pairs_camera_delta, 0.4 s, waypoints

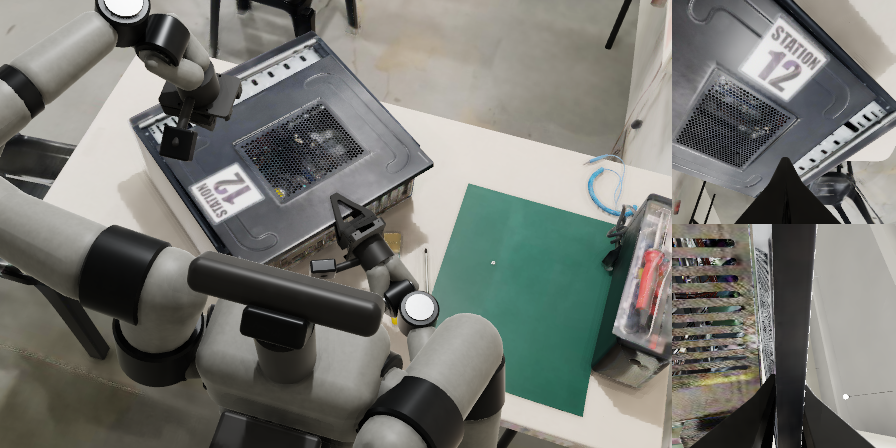R 1 -38 1259, -55 -79 28, 9 -38 -92, 11. L -186 -150 1107, 3 39 92, -97 -22 13, 0. Camera 1242, 0 -51 -86

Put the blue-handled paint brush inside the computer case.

R: position x=+137 y=-74 z=-22 rotation rx=+3.6 ry=+2.9 rz=+10.4 grip=-11 | L: position x=+0 y=+0 z=+0 rotation rx=+0.1 ry=+0.0 rz=+0.0
